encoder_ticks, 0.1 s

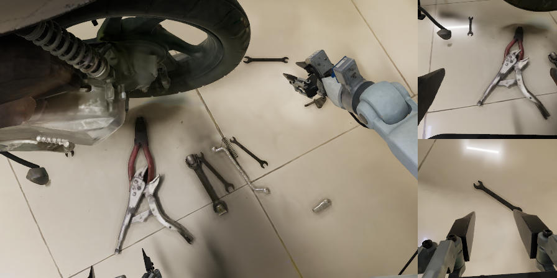R joints -63 54 16 74 28 -18 -13, 530 -350 108, 71 18 -68, 24 -97 0, 43. L joints 114 -73 -29 -124 -12 14 -2, 309 200 245, 82 -14 -56, -16 -99 2, 101. Camera 171 70 1337, 24 -12 -96, -47 -88 0
1333,2664,2225,2884,2370,1841,1905,43,3351,1220,1724,641,1916,2203,2020,101

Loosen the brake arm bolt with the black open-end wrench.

1404,2690,2196,2789,2350,1854,1879,41,3351,1220,1724,641,1916,2203,2020,101
